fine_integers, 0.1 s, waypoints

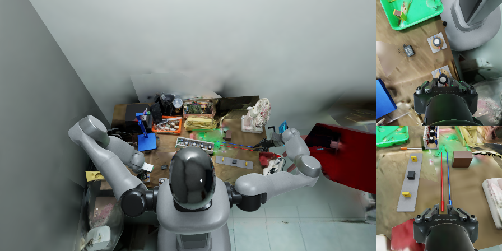R 417 -458 35, 14 55 -82, 97 -25 0, 20. L 256 291 77, 0 0 -100, -94 35 0, 28. Camera -193 9 1502, 49 -1 -87, -6 -100 -2
41719,-45794,3521,-21315,-16487,-6564,2049,25645,29082,7715,-17870,25825,57,2778

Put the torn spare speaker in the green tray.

41704,-45890,3535,-21210,-16371,-6710,2136,25195,25356,9709,-19208,24926,-12,0
